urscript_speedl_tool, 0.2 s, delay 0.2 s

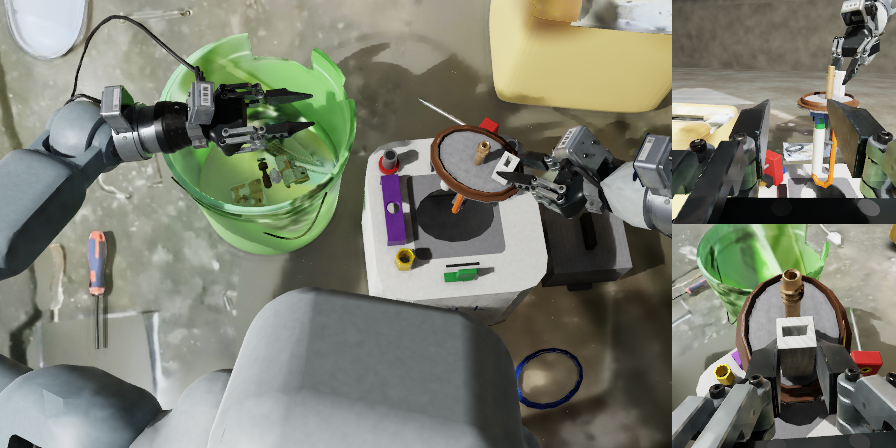R 217 980 409, -67 61 42, 53 -1 85, 22. L -40 970 484, 99 -15 6, 6 -2 -100, 38. Camera 1450, 0 95 32, 100 0 0

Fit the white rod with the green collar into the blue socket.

speedl(in_tool([-0.117, -0.003, 0.093, -0.09, -0.02, 0.09]), a=5) # right
rq_move(255) # right
speedl(in_tool([0.000, 0.000, 0.000, 0.00, 0.00, 0.00]), a=5) # left
rq_move(160) # left
